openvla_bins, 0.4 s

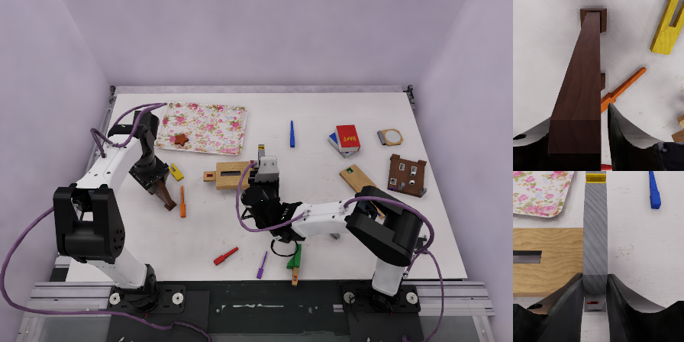R 17 21 990, -4 -69 72, 100 -3 3, 18. L -288 39 979, -21 36 91, 66 -64 40, 31. Camera 952, 0 -53 -85

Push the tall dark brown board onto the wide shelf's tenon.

128 128 128 128 128 128 17 128 128 128 128 128 128 89
